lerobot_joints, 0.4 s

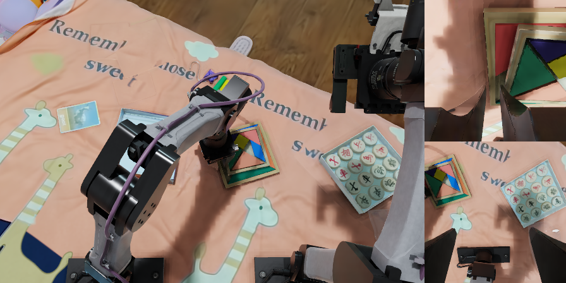R joints -11 86 112 -88 -4 -9, 276 -252 326, 46 -2 -89, -2 -100 1, 87. L joints -36 116 76 -49 2 -54, 259 -25 24, 0 -4 -100, 31 -95 4, 16. Camera 5 10 879, 34 -2 -94, -1 -100 2
{"right_j1.pos": -11.1, "right_j2.pos": 86.2, "right_j3.pos": 111.6, "right_j4.pos": -88.1, "right_j5.pos": -4.3, "right_j6.pos": -9.1, "right_grip.pos": 100, "left_j1.pos": -36.0, "left_j2.pos": 115.6, "left_j3.pos": 75.9, "left_j4.pos": -49.2, "left_j5.pos": 1.9, "left_j6.pos": -53.8, "left_grip.pos": 19}

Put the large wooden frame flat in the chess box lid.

{"right_j1.pos": -11.1, "right_j2.pos": 86.2, "right_j3.pos": 111.6, "right_j4.pos": -88.1, "right_j5.pos": -4.3, "right_j6.pos": -9.1, "right_grip.pos": 100, "left_j1.pos": -35.9, "left_j2.pos": 116.1, "left_j3.pos": 76.1, "left_j4.pos": -49.0, "left_j5.pos": 1.8, "left_j6.pos": -53.7, "left_grip.pos": 18}
